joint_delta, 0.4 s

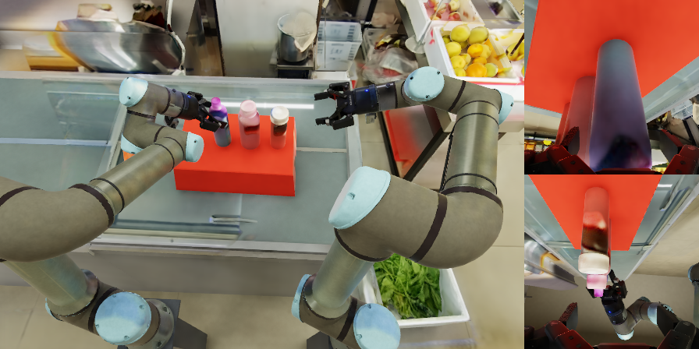R joints 65 -77 84 -50 -30 -145, 563 -166 376, 2 94 -33, -100 0 -7, 88. L joints 74 -80 109 -159 -119 35, 616 135 279, 40 -61 -68, 86 50 6, 87. Camera -90 -43 1056, 53 3 -85, 5 -100 0

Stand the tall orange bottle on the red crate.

L549412484626470545501
